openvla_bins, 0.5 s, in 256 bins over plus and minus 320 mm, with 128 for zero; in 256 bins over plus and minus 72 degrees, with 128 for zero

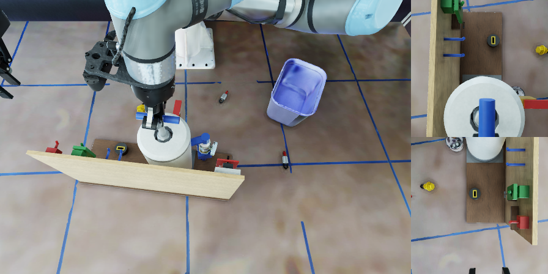R -419 -106 475, -3 43 90, -11 90 -43, 32. L -104 -41 504, -11 42 90, 11 -90 43, 17. Camera 817, 4 -42 -91

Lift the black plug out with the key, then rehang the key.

128 128 128 128 128 128 94 128 128 129 128 128 128 0
